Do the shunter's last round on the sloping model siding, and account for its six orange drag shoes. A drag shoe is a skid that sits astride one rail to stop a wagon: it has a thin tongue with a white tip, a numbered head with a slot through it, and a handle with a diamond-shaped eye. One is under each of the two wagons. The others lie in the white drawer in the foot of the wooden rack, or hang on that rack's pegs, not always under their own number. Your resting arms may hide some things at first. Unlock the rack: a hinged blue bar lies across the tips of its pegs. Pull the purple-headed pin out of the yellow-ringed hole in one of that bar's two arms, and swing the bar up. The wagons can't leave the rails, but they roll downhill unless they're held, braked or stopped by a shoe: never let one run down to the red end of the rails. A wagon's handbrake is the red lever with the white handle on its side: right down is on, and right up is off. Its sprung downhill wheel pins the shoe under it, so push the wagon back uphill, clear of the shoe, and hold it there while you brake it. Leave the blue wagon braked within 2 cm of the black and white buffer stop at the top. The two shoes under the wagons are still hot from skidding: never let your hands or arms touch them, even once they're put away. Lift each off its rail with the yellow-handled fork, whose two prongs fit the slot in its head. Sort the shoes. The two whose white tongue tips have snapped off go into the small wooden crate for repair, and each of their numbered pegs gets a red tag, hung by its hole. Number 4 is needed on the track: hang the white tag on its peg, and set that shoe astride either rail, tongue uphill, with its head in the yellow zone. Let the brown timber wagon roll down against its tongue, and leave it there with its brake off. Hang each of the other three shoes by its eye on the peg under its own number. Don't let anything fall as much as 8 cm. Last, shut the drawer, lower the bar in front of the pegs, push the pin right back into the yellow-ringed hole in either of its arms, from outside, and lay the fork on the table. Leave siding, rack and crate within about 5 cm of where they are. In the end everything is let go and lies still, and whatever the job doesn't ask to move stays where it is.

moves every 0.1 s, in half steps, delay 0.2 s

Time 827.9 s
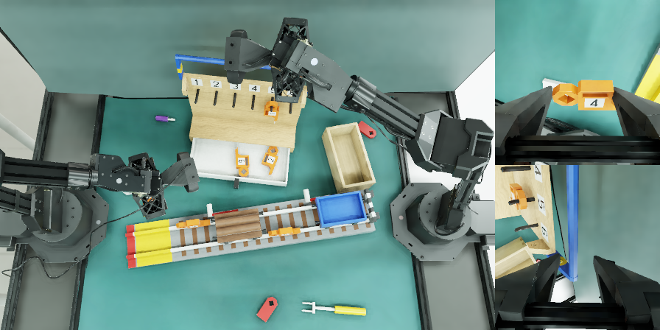C571 R523676366512588547510452587034 L445744314487597523539526412059

L486476485526476474490
L488478484529478475490
L489482483527478476490
L492482484527478476490
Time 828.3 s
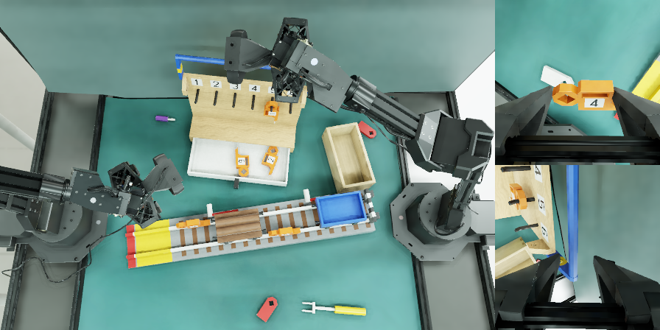C571 R523676366512588547510452587034 L443740312497593537559531425059

L492486484528476478490
L492486484530476477490
L494490483530476477490
L496492482531478478490
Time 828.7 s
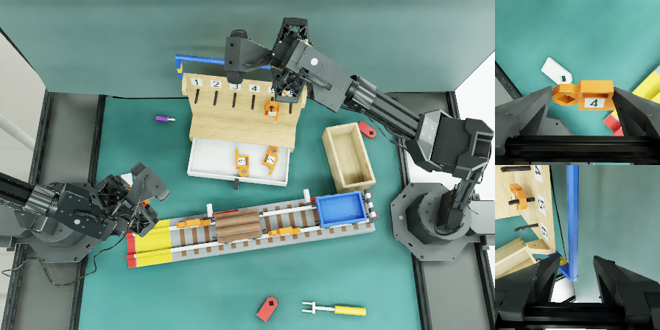C571 R523676366512588547510452587034 L442737310504586551576531442059

L497496480531476478490
L499498479531476478490
L502500477530476479490
L506498475528476478490
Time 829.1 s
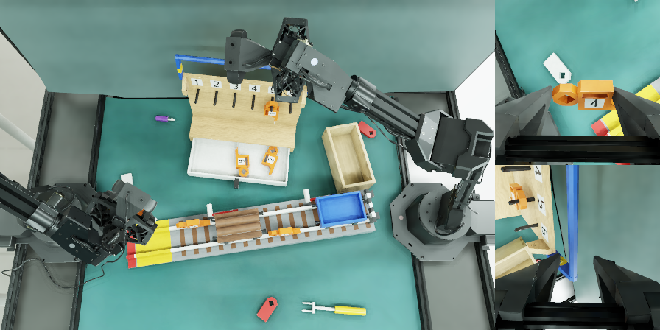C571 R523676366512588547510452587034 L440736307505573568590527464059

L509500473529476475490
L512502469529476475490
L513506468530474477490
L513508468528474478490
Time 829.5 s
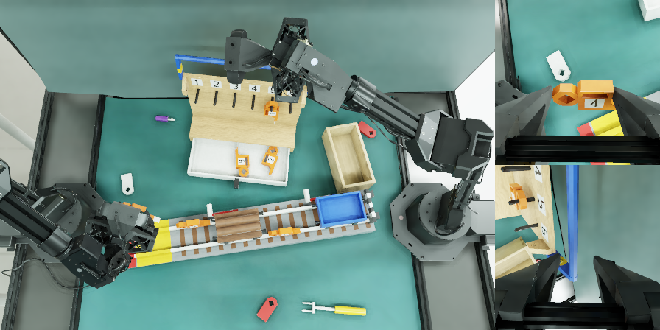C571 R523676366512588547510452587034 L440736305503562578597518482059

L513512468528474478490
L512514467527474476490
L512516467528474478490
L513516468525476480490
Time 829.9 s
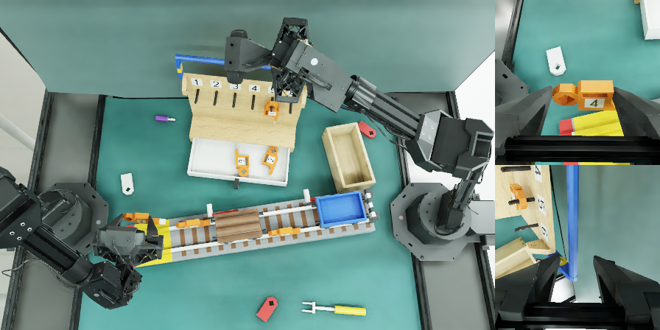C571 R523676366512588547510452587034 L442738301497548588600504501059

L510510475519484486490
L507512484513492490490
L505512490507496496490
L503514493505498497490
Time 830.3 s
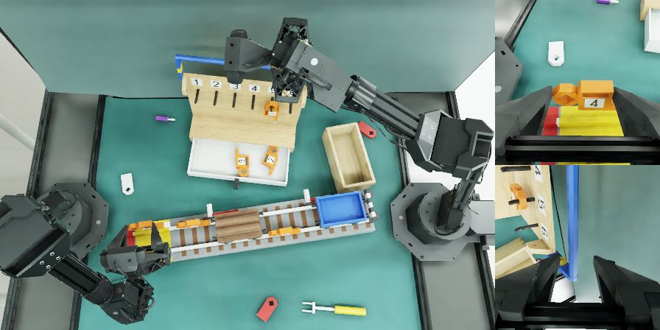C571 R523676366512588547510452587034 L443740297491538592599493513059

L505514492
L503514493503498498490
L503514493
L504510495
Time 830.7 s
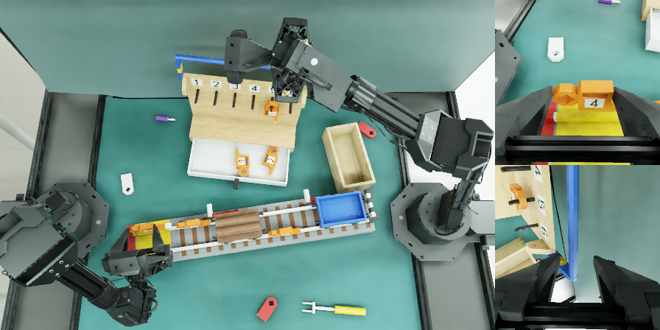C571 R523676366512588547510452587034 L443743297490537592599492514059

L504504495
L504500495
L502498496
L501498497
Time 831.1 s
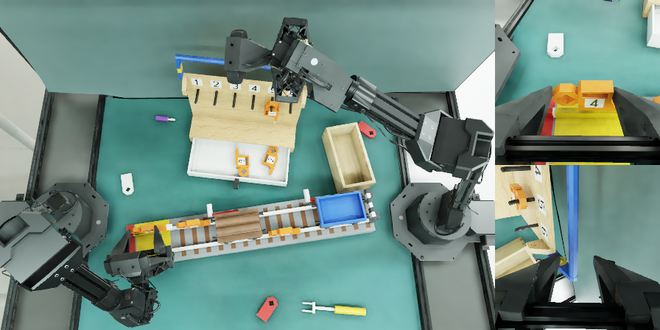C571 R523676366512588547510452587034 L444744296490536593599492514059

L501498497
L501498497
hold
hold
hold
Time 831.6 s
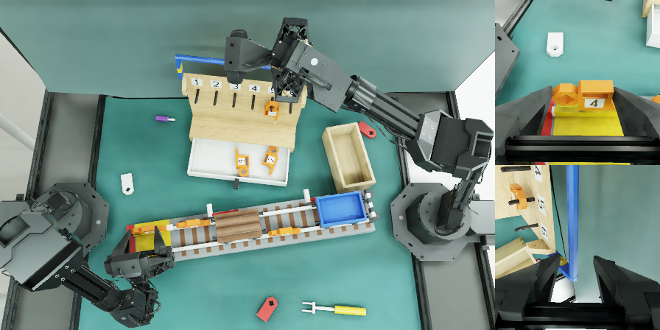C571 R523676366512588547510452587034 L444744296490536593599491514059

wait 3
L501504502
L501510502502500499490
L504514502
L503516501499500498490
L503512501
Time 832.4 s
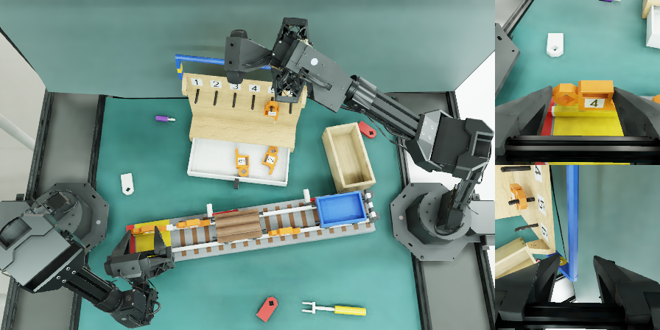C571 R523676366512588547510452587034 L444745296490535593599491514059

L501508502
L503504501
hold
hold
